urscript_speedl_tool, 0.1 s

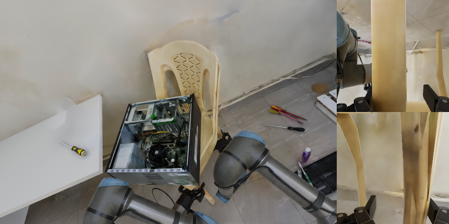R -76 1084 699, -27 8 96, 95 -13 28, 77. L -224 1065 397, 51 27 82, -86 10 50, 76. Camera 1349, -27 71 65, 94 35 0

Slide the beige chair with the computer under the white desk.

speedl(in_tool([-0.011, 0.026, 0.001, 0.00, 0.00, 0.00]), a=5) # right
rq_move(32) # right
speedl(in_tool([0.003, -0.017, 0.009, 0.00, 0.00, 0.00]), a=5) # left
rq_move(33) # left
